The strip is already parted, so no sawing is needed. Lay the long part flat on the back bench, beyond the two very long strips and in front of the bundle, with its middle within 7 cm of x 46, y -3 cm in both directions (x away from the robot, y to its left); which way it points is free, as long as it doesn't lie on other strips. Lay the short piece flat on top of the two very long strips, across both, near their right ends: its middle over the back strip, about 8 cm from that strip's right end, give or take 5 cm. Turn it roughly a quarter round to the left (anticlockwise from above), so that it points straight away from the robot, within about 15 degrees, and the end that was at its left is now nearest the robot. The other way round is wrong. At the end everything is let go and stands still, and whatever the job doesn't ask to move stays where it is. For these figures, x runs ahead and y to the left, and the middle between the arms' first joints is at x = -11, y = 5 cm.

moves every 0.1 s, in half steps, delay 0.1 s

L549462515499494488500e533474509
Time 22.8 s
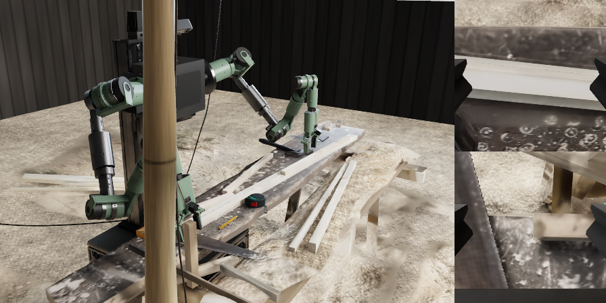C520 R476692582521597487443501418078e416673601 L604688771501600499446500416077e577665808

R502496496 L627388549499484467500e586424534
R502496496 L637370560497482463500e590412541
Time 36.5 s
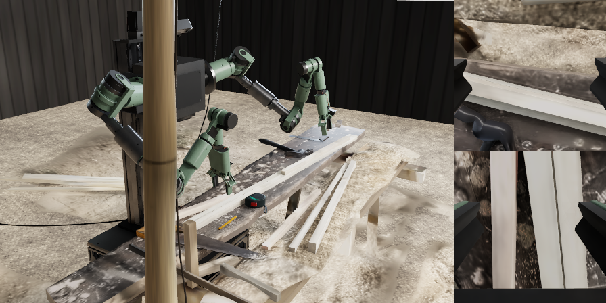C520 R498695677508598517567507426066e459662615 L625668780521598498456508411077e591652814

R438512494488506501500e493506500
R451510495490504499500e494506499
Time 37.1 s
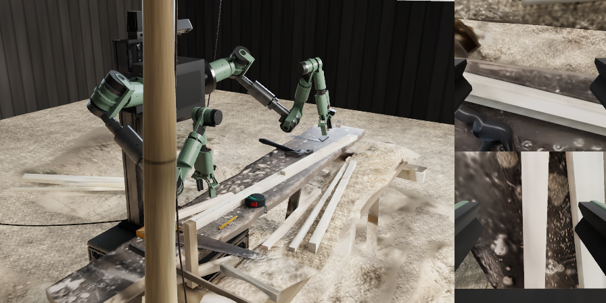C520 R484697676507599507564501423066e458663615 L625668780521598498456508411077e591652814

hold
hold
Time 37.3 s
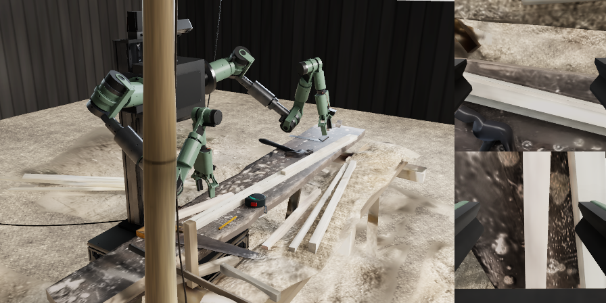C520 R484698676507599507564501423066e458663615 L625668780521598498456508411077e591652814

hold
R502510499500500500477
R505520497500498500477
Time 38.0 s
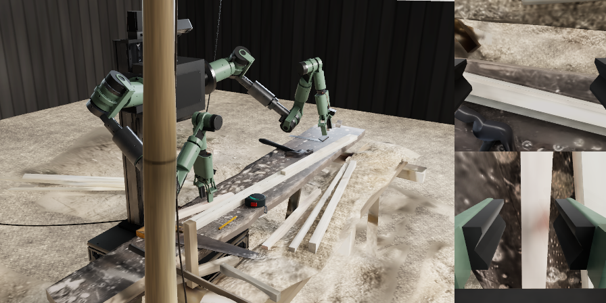C520 R484703675507599508565501424037e454665612 L625668780521598498456508411077e591652814

R499524498
R500520500
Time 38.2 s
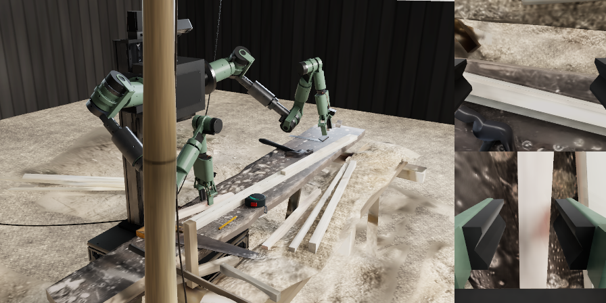C520 R484705675507599508565501424037e452666612 L625668780521598498456508411077e591652814

R500514500
R500508500
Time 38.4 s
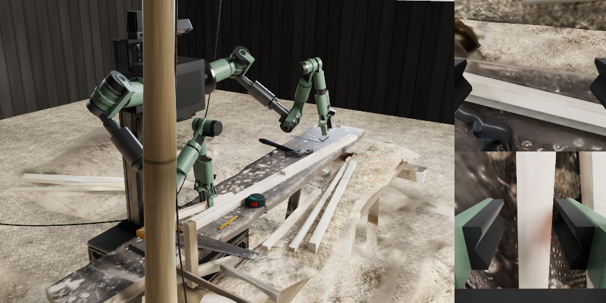C520 R484707675507599508565501424037e451666611 L625668780521598498456508411077e591652814

R500504500500500500463
R500502500500500500463
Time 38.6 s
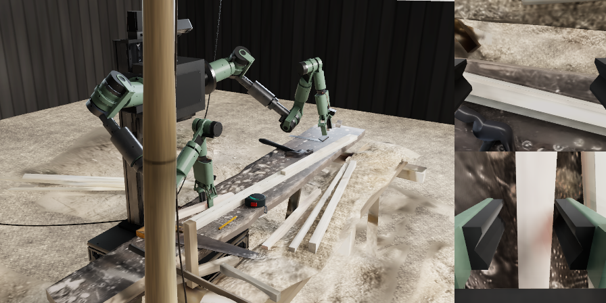C520 R484708675507599508565501424026e451666611 L625668780521598498456508411077e591652814

R500500500500500500475
R500500500500500500479
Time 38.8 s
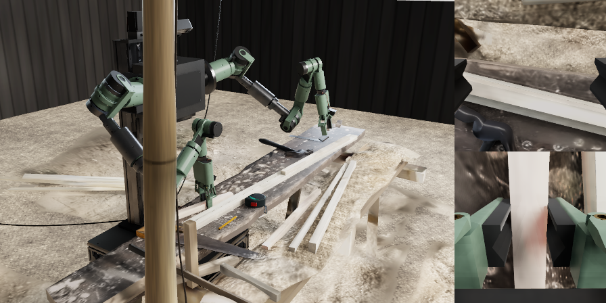C520 R484708675507599508565501424023e451666611 L625668780521598498456508411077e591652814

R500500500500500500479
R500500500500500500479
R500472500
R500444500
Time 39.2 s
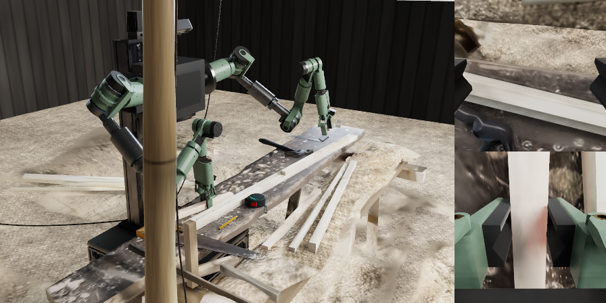C520 R484708674507600507565501424023e452666611 L625668780521598498456508411077e591652814

R505440465500484500490
R509444434500468500490
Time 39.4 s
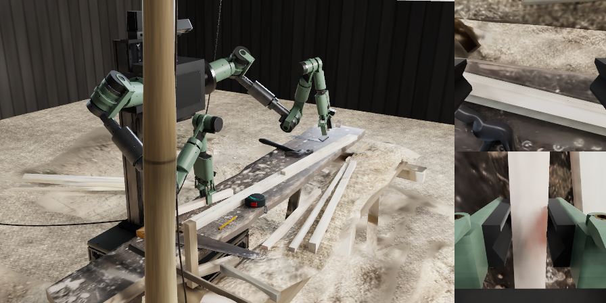C520 R484702673506600508567502426023e454664611 L625668780521598498456508411077e591652814

R509444420500466500490
R509444420500466500490e499460438
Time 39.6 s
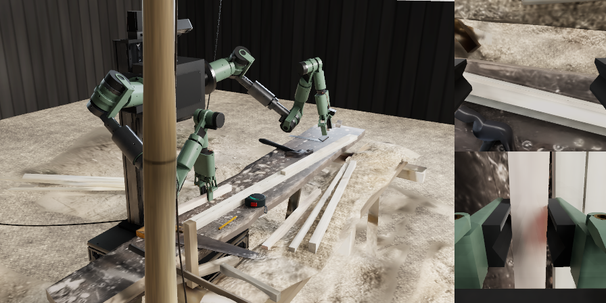C520 R485696666505599509576502435023e456659605 L625668780521598498456508411077e591652814

R509444420500466500490e495462443
R508444422500466500490
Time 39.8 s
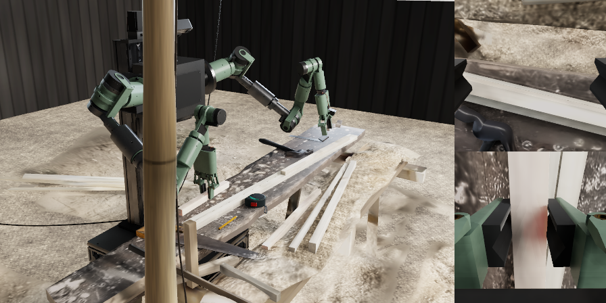C520 R486690658504599510585501447023e456655598 L625668780521598498456508411077e591652814

R506468455500484500490
R502492489
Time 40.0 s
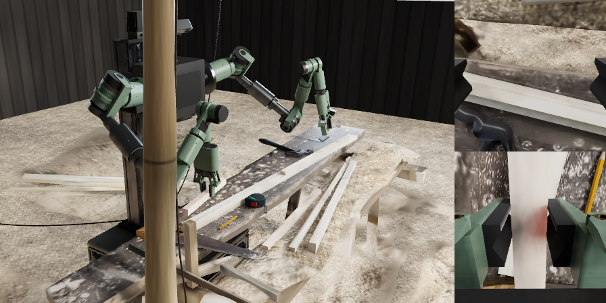C520 R487684650504599510590501456023e455651592 L625668780521598498456508411077e591652814

hold
hold
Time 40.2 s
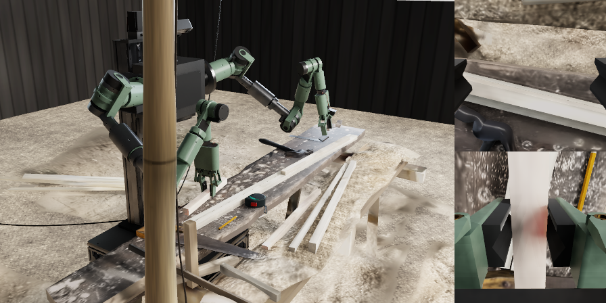C520 R487683649504599510590501456023e455650591 L625668780521598498456508411077e591652814

hold
R500500500500496500490e500500500
R500502500499492498490e501498497
R500504500499484498490e499498496
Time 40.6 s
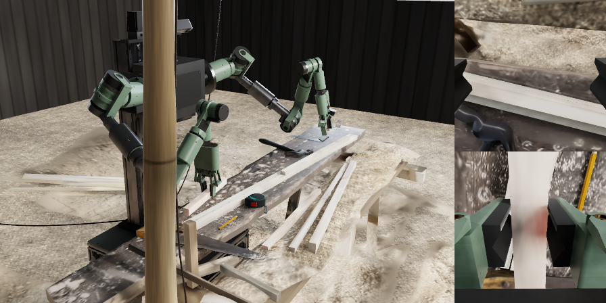C520 R487684649504599510590501457023e455650591 L625668780521598498456508411077e591652814

R499508498498476501490e499496496
R501510497498472501490e501494494
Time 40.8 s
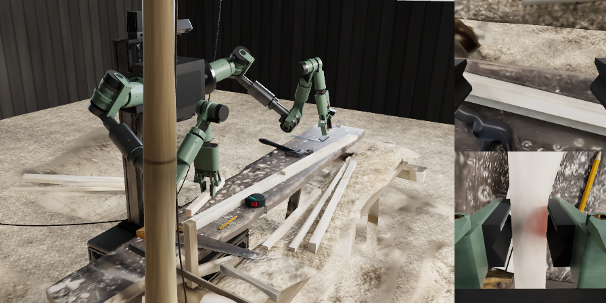C520 R487684650503599510593501464023e455650591 L625668780521598498456508411077e591652814

R502510499498466501490e500494493
R501512497497460499490e500494493
